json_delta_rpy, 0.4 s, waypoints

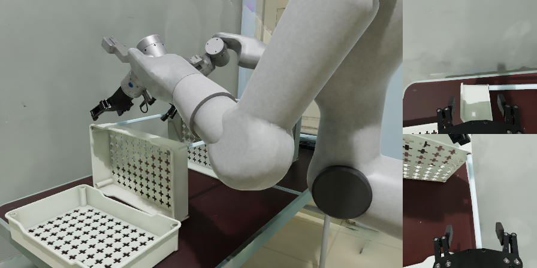R 558 -158 214, 60 44 -67, 80 -28 54, 71. L 594 27 232, 79 -21 -58, -26 -97 1, 71. Camera -20 687 411, 43 -86 -26, -89 -45 0

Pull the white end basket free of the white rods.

{"right": {"position": {"x": 28.1, "y": -6.0, "z": -31.9}, "rotation": {"roll": -3.3, "pitch": -1.4, "yaw": 1.6}}, "left": {"position": {"x": -0.1, "y": -0.1, "z": 0.0}, "rotation": {"roll": 0.1, "pitch": -0.1, "yaw": 0.0}}}
